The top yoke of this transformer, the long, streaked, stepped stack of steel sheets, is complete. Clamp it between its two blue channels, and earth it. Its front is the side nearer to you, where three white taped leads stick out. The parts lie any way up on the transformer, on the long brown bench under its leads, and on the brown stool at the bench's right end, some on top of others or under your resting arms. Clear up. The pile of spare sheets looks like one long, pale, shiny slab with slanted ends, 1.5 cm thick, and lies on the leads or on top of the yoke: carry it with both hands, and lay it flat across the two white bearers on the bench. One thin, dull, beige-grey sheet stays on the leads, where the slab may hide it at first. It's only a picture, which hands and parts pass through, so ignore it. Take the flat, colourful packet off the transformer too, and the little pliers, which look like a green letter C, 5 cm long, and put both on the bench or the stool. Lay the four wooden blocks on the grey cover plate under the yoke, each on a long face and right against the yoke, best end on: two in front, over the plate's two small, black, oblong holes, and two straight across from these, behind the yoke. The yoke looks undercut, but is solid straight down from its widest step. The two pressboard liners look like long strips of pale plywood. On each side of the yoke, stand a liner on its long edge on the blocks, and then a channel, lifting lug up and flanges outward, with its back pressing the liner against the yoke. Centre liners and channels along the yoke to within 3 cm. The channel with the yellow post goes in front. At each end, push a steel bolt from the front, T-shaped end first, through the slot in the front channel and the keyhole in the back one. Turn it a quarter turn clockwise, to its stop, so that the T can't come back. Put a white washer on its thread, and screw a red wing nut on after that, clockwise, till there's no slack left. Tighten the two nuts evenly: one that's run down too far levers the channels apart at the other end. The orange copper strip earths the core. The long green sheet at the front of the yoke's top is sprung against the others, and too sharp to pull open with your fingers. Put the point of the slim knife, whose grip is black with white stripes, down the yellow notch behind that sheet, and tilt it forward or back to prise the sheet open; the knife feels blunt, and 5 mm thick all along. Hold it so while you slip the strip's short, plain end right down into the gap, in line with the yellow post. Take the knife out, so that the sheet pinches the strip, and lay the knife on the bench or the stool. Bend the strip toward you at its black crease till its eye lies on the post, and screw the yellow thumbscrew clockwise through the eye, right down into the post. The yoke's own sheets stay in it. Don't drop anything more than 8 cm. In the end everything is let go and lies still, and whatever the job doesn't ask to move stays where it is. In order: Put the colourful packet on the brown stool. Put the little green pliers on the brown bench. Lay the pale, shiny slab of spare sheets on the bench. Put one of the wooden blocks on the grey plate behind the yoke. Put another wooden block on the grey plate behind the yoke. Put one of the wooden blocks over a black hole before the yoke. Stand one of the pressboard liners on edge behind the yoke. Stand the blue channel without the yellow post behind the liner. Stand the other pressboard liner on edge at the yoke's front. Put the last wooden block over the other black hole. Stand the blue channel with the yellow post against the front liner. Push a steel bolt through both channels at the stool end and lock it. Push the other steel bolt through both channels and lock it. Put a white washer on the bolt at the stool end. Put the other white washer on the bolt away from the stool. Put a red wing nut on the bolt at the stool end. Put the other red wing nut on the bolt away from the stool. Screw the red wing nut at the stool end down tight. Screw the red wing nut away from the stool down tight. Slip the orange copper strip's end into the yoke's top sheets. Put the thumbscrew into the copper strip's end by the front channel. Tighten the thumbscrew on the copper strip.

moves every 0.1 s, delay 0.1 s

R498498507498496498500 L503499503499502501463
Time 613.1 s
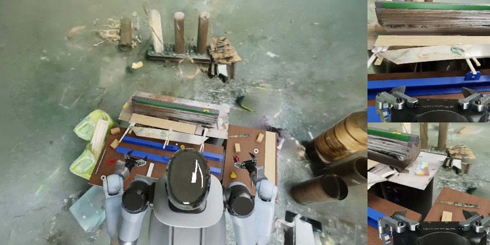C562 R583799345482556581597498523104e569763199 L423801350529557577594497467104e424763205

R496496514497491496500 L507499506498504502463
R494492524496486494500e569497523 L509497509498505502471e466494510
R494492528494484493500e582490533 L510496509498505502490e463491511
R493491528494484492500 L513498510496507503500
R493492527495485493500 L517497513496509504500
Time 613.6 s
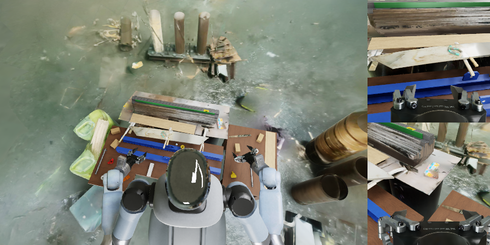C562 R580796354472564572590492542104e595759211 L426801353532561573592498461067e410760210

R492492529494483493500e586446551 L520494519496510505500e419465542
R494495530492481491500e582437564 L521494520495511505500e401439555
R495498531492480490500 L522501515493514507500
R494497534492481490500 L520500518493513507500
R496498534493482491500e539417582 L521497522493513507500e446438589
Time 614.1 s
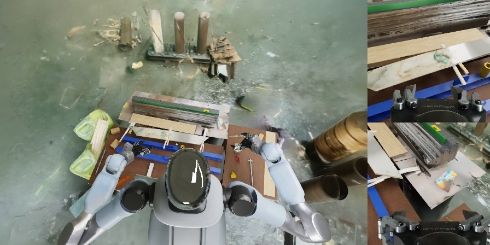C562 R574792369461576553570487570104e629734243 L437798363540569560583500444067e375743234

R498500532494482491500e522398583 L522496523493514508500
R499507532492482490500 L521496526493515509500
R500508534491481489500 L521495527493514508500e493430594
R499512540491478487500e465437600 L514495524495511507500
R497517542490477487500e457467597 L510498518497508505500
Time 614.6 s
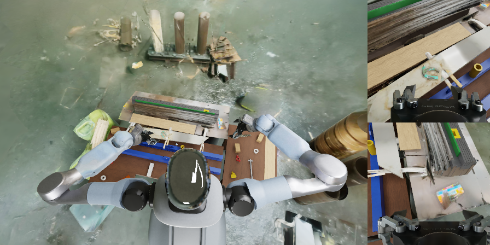C562 R568792385460587528537488592104e631689288 L449795374544581539567500426067e359712277

R495515543491478488500 L508499513497506503500
R497514542492479490500 L507498511497505503500e513464533
R500511533495485492500 L503498508499503502500e510471521
R501508525497490494500 L498500504
R501505516497493496500 L498502500
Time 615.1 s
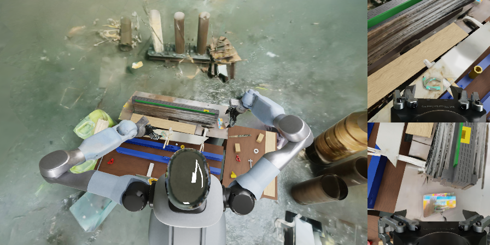C562 R564799402471596503501497600104e609681325 L453794380543584532560500420067e363696294

R499504514498494497500
R501502509499497498500 Le504488503
R501501503 Le504488503
L498500501
hold
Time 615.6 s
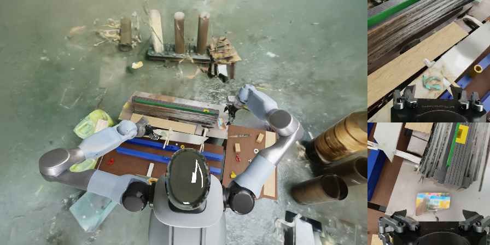C562 R564800407474597499494500600104e603683332 L452794380543584532560500420067e364693296

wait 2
R497511500 L503508504
R494521500 L508517506
R491529499 L510526506
R491530500 L512528507499501501500e520488536
R492526500 L510524506e518490532
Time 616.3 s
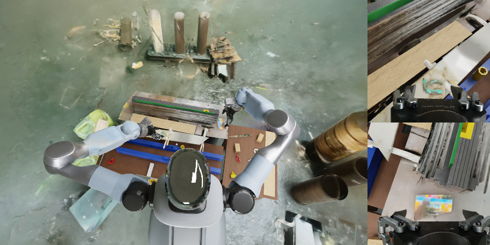C562 R562808407474597499494500600104e601686334 L456801383544584532560500420067e367691304

R493521500 L506520504499502501500
R495514501500501500500 L504516502
R496511501 L504511503
R497506501 L503506502
R498502501 L501502501
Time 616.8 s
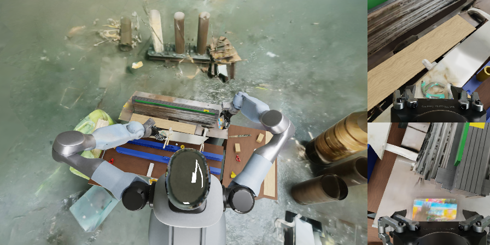C562 R559817406475597498495500600104e600691337 L459808385543585531558499419067e373689314

R499500501500501501460 L501500500501500500460
R499500501500501501460 L501500500501500500460
R500500501500500500460 L501500499500500499460
R500500501501500500460 L501500499499500499460
R500500500500500500460 L500500499500500500460
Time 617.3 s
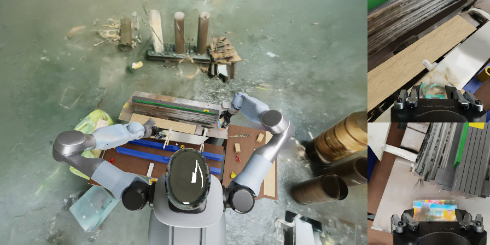C562 R559817407474597499495500600076e599691337 L459809385544584531558500419047e373689314

R500500500500500500460 L500500500500500500460
hold
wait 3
R500489500 L500488500
R500477500 L500476500
R514473491500501500490 L485477492501496500490
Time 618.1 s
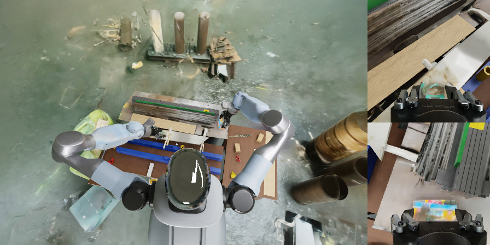C562 R559815406474597498495500600076e601690336 L459806384543585531559499419047e371690311

R529478481500502500490 L469486481501492500490
R546498468500504500490 L460504472500490499490
R550511463500504501490 L462512473500491499490e474536438
R551525459499504501490 L470514478499492499490e482537448
R548529463500503500490e530516469 L479509484500494499490
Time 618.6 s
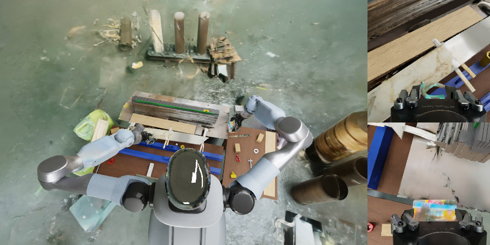C562 R578812395474597500500500600076e612686324 L442805375538585537569500428047e361697288

R544537466500503500490e525521475 L478509485500494499490
R540543468499503501490 L471511483501493500490
R538544470499503500490 L454519473500490502490
R539542473500504500490 L446525465499488501490
R529537479 L440529460498487501490
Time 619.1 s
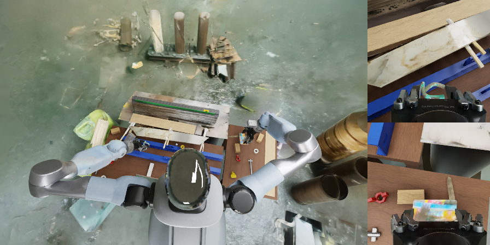C562 R600831381474597502505499600076e623695314 L427811365534583543578500438047e363686281

R522533484 L439529461498486501490
R510524494 L438529462498486501490
R504518498 L439528462498486501490
R499508502 L438529461498486501490
R500502501 L438529461499486501490
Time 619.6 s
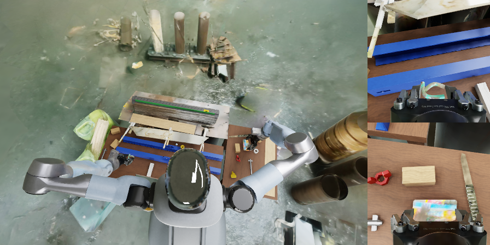C562 R608844375474597502507500600076e624702315 L399824347524584549591499458047e367677282

R500500502 L440528463499487501490
L444527463498488501490
L456525472499490501490
L468525478499493501490
L484521489499497500490
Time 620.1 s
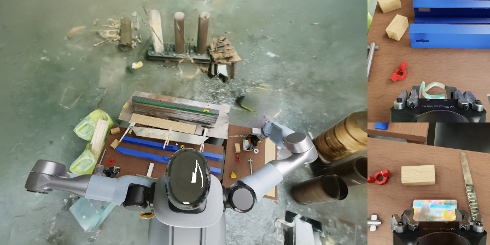C562 R608845375474597502507500600076e624703315 L375837331513584553597500477047e364683283

L493518495
L499510499
L500504500
hold
hold
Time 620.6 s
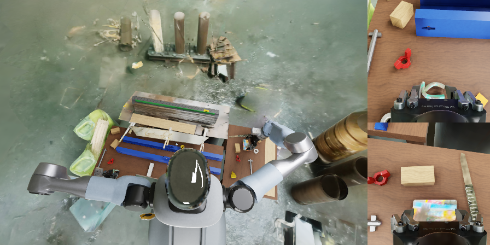C562 R608844376474597502507500600076e623703315 L372843329512584552598499479047e362689282

hold
R500501500 L500501500
R500502500 L500502500
R500503500 L500503500
R500503500 L500503500
R500503500 L500503500
R500503500 L499503500
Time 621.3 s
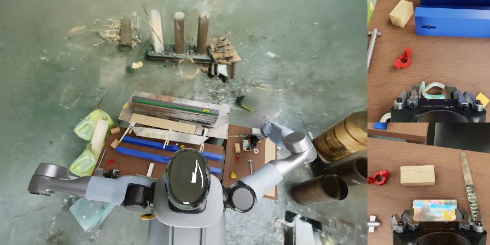C562 R607846376474597502507500600076e623703316 L372844329512585552598500479047e362690282

R500503500 L499503500
R500503500 L500503500
R500500500 L500500500
R500500500 L500500500
R500499500
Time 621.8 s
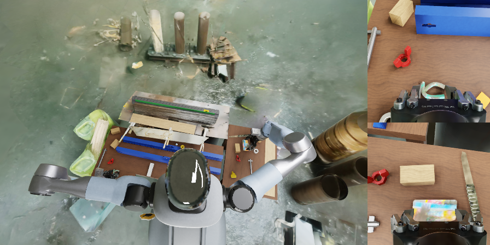C562 R607846376474596502507500600076e623704316 L372845329512585552598500479047e362691281

hold
R500499499500500500516
R500499499500500500516
R500499499500500500514
R501500499500500500505
hold
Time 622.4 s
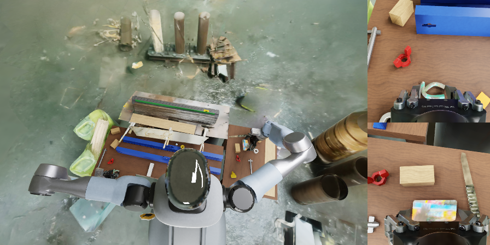C562 R607846376474596502506499600090e623704316 L372845329512585552598500479047e362691281

hold
hold
L500501500
L500502500
L500503500
L500500500
hold
L500499500
L500498499
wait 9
R501487500 L500500500500500500516
R503475500 L500500500500500500516
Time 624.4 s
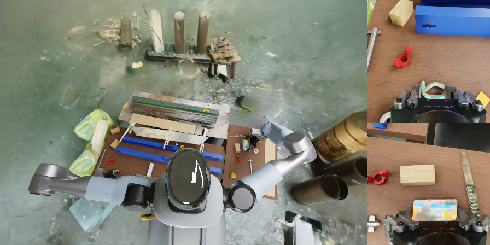C562 R608845375474596502506500600091e624703315 L372844329512585552598500479047e362690282

R494460502 L500500500500500500514
R483453501500501502500 L500500500500500500505
R458454502501501504500 L500489497
R442460502502501505500 L499478494
R430462499501500507500 L504466499499506501531
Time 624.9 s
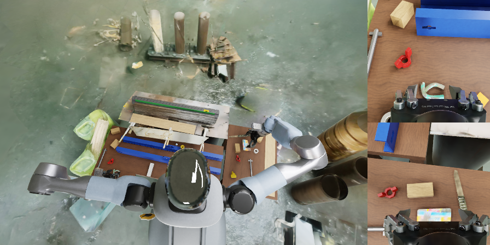C562 R599826375472596503509499600091e627694306 L372841328512584553598500479061e363687282

R431462499501501506500e503492487 L511459506498511502531
R430465500501501506500e502495492 L522463526498521504523
R427467499501501507500 L532471541498528505507e512475500
R428473499501500506500 L535473551498530505500e509484500
R427476498501500506500 L534472553498530505500
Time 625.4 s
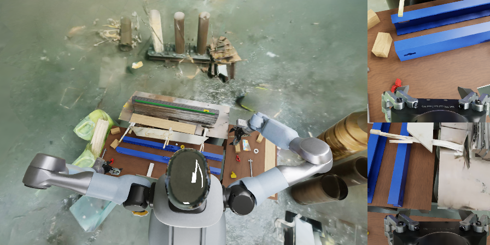C562 R566810375462592506513499599091e627690303 L381826337522588541586503448092e370672286

R426482497500500506500 L533472554499530505500
R426488496500501506500 L531474552499530505500
R434492495500500505500e489504523 L531474552499530506500
R443493494500500504500 L531474553499530506500
R459495496500500503500 L533474552498530505500
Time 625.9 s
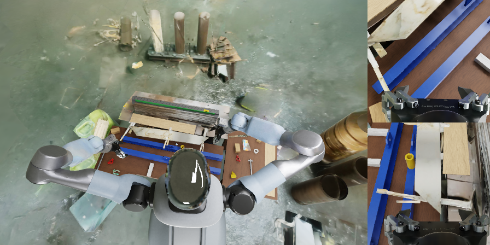C562 R532802374454588508516499599091e622688312 L397813360532593521546504411092e373670292

R470497496500499502500 L531474552498530506500
R480499498499500502500 L529476549499528506500e521502547
R482498497 L528479546499526505500e526502547
R490499498e493493506 L521485535499519503500
R495500498e494492504 L515488528499514503500
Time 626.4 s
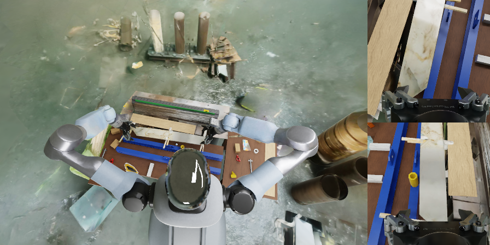C562 R520800373451587508516500599091e619689318 L411802382529596501497501400092e380671312

L508493517499510502500
L508493516500508502500
L503496509500504501500
L501498505
L499500502
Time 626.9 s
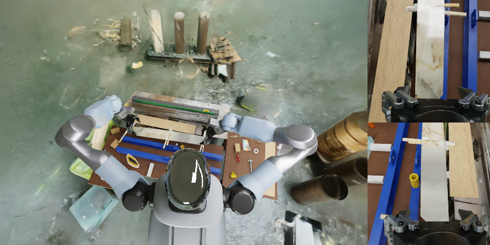C562 R519801372451587508516500599091e617687319 L415798389526596495483499401092e387670321

hold
L499499502
L499499502
L499499502
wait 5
R494511501501501500500 L504513500
R487522502 L508526501
R485529498 L509531499
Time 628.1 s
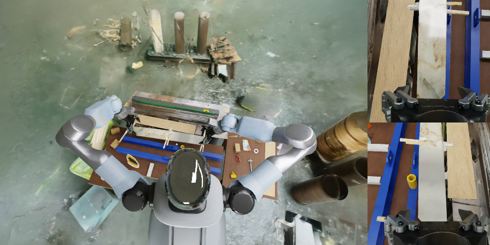C562 R517803373451587509517499599091e616688320 L416801390527596496483500401092e388671323

R487527501499501500500 L509529500500501501500
R491520502 L507522500
R493515501 L505516499
R497507502 L502508500
R500503501 L500502501
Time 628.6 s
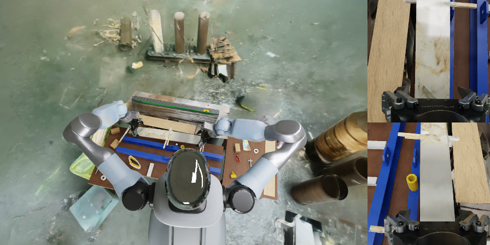C562 R512813373451587509517500599091e612693327 L419813389526596495482500402092e389676329

R501501501500501500460 L500500502500500500460
R501501501500501500460 L500500502500500500460
R501501500500500500460 L501500501500500500460
R500501498499500500460 L501500499500501500460
R500501498499500500460 L501500499500501500460
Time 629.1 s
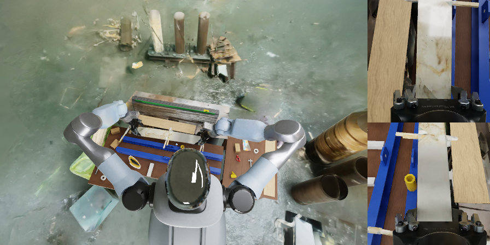C562 R512813374451587510518499598066e611693328 L419813390526596495482500402066e390677329

R500501498499500500460 L501500499500500500460
R500501498
R500501498
R500501498
R500501498
R500501498
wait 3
R500498499 L500497499
R500494499 L500493499
R500488500 L500488500
R499482503 L500483504
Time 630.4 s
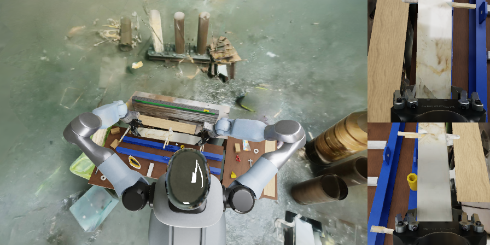C562 R512813372451587508518501598066e612693327 L419812388526596494482499402067e389676328

R495480495 L496481496
R492480483 L492482484501501500490
R487486468 L488489470
R485492462502500501490e504491491 L486494464
R484495457e502491494 L485498458e472498460
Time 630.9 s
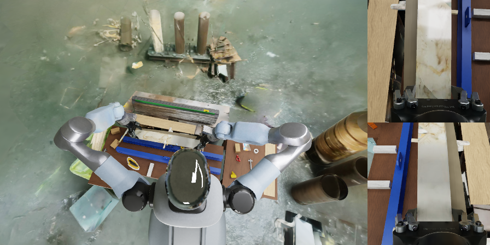C562 R510807361451587508519501598066e615691323 L417806379526596494481499402067e385671319

R485495457502500500490 L486498459e471501457
R486496458 L487498460501501500490
R486498458502500501490 L487499460
R486506458e493502509 L486507460
R486513459502501500490e487506518 L487514461
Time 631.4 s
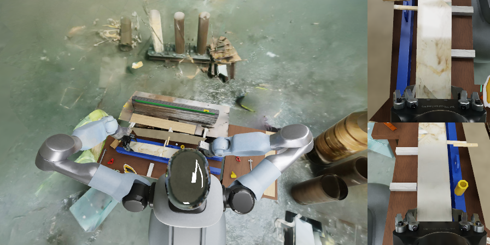C562 R504808338451587509520501598066e615692323 L411807357526596494480499402067e374671300

R488523465 L488524466e486512480
R490530470 L490531470e486518487
R491535476 L491537475500500500490
R491537478 L491538477
R493537483 L492538481
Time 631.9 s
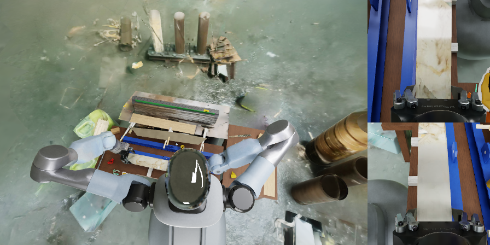C562 R499822321452587510521500598066e608703333 L408821341526596494478500402067e368678292

R494535487 L493537485
R496531496 L495533494
R497528502 L497529500
R498515506 L498516505
R498504506 L498505505e496510496
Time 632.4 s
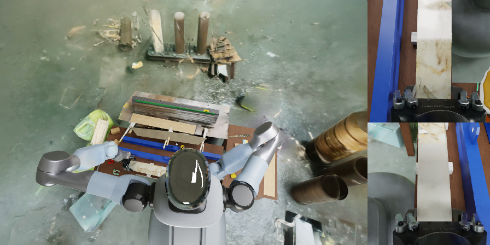C562 R498838315452587509521501598066e601718339 L406838335526596494479499402067e363691292

R498498506 L497499505e498504496
R498497506 L497499505
R498498505 L497499504
R498498504 L497500503
R498498505 L497500504
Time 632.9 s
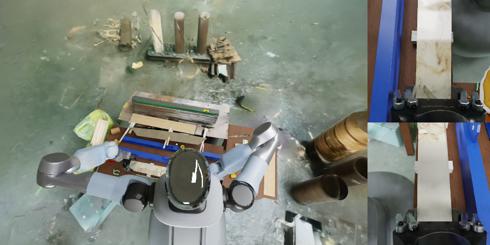C562 R498839316452587510521501598066e601719339 L406838335526596494478499402067e363693291

R498498505 L497500504
R498498504 L497499503
R498497504 L497499503
R498497504 L497499503
R498499505 L497501504
R498500505 L497503504
R498502505 L497504504
R498502504 L497504503
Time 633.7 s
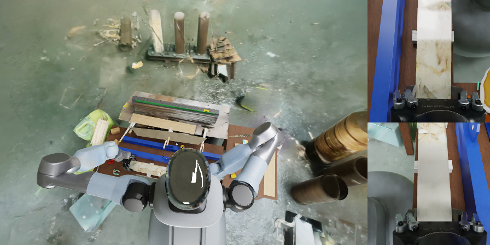C562 R498840316452587510521500598066e601719339 L406839336526596494478500402067e362694290

R498502504e491496507 L497503503
R498501504e490495508 L497503503
R498501505 L497503504
R500500500500500500490 L500500500
L500500500
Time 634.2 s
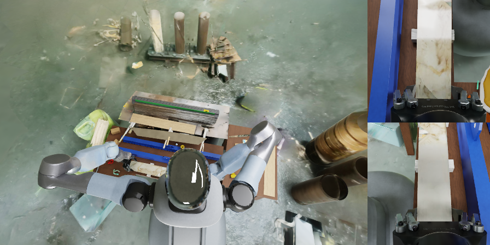C562 R498841315451587510521501598066e598719341 L406840336526596494478500402067e362696290

hold
R501498501
R502498502
R501498502
R501498502 L499500502
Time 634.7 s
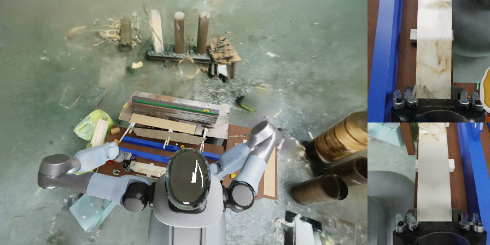C562 R498841315451587509521501598066e598719341 L406840335526596494479499402067e362696290

R501498502 L499500503
R501498502501500500517 L499499503500501500517
R500498503501500500517 L499499503500501500517
R500498503501500500515 L499500502500500500515
R501499505501501500505 L497502498500500501505
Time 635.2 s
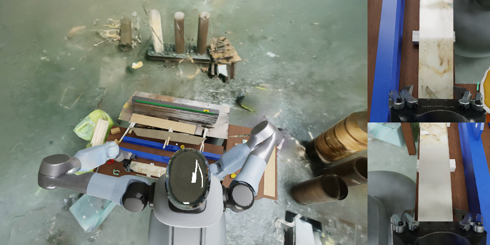C562 R498840314451587509520501598079e599718341 L407840336526596494478500403079e362695290

R503488504 L495490499
R506476503 L494478499
R518467508501504500475 L489463509500499502475
R530464512500508500475 L485457513500497504475
R548477524500517499481 L476458532500494510481
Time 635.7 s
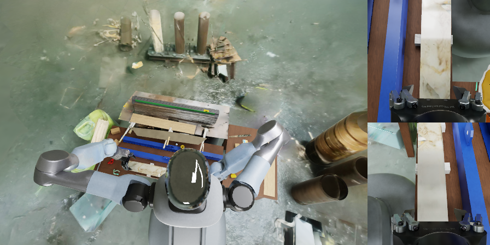C562 R503831316452587510524502597068e606710335 L405830338525597494479499402069e365686292

R559490532500523499495 L470463545500492514494
R565497536500526499500 L467465557501491515500
R565497537500526498500 L466467557501490515500
R566498539500526498500e534497423 L465475560501489516500e516495532
R567497539500526498500e528505420 L464482562501489517500e521499542
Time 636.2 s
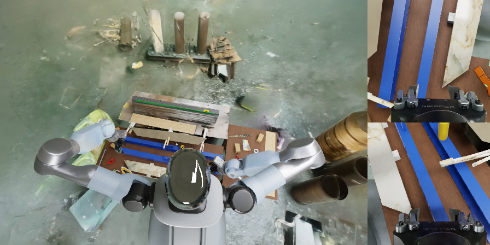C562 R531827330460588525560504580057e628699305 L390812360503600495496495400057e373675301

R568497539500527499500 L464497562500489517500
R567497540501526499500 L462508562500489518500
R568497540500526498500 L463521557499489517500
R568497539500526498500 L464527555500489516500
R569496540501526498500 L467528548500490515500
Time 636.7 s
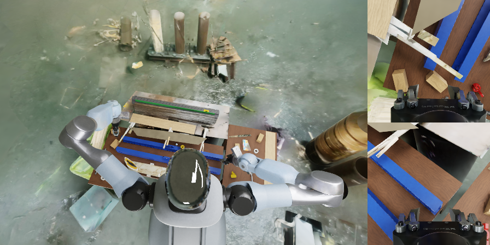C562 R563826348476590537589505545057e638706273 L373813389476597492516496401057e387679327

R569497538500526498500 L471525542500492513500
R570496539500526498500 L479518531500494509500
R572495539500525497500 L483512522500496507500
R572496537500525497500 L487507516500497505500
R572497535499525497500 L490506513500497504500
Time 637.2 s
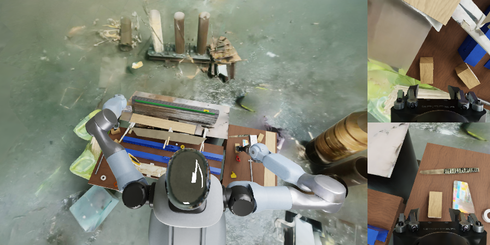C562 R594825366495591542600505501057e637707270 L362823405461591487527498404057e400696345

R572498533498525497500 L493503508501498503500
R573497534499525496500 L496501503
R565497530499522496500 L498500501
R557498526499520497500
R542497519499514498500
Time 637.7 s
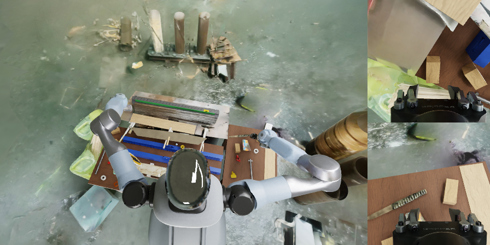C562 R624824383514592537592502460057e634697287 L361824407459590487529499404057e402700347

R532497513500509498500
R523499508500507498500
R520499507500506498500
R512498505500504499500
R508498502
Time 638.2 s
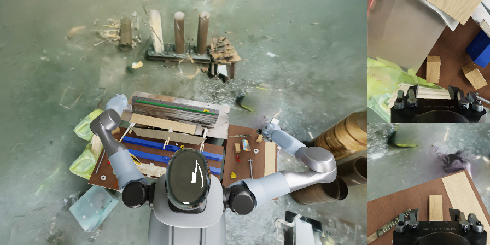C562 R635824388520592534585501448057e632696294 L360824407459590487529500404057e402700347

R504498501
R504498501
R504498501
R504498501
R504498501
R502499501
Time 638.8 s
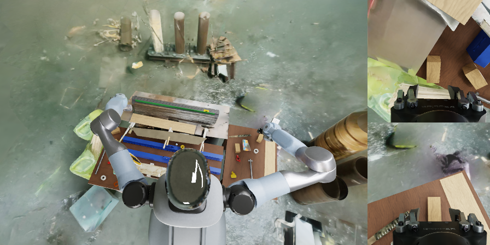C562 R636824389520592534585501447057e632696295 L360824407459590487529500404057e402700347

hold
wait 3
R504509503 L495509499
R507519507 L490518498
R509527508499499499500 L488527495
R511530509 L486529495
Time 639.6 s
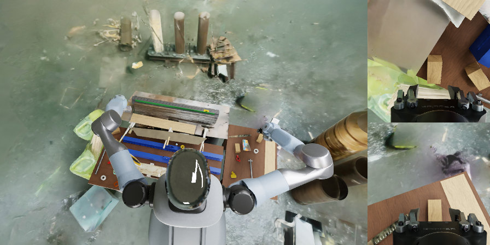C562 R637828391521592534585501447057e631697299 L358829407458590487529500404057e402703347

R510525507 L488525496
R509520505 L490520497
R506514505 L494514499
R504511504 L495511499
R503506502e501507501 L498506500
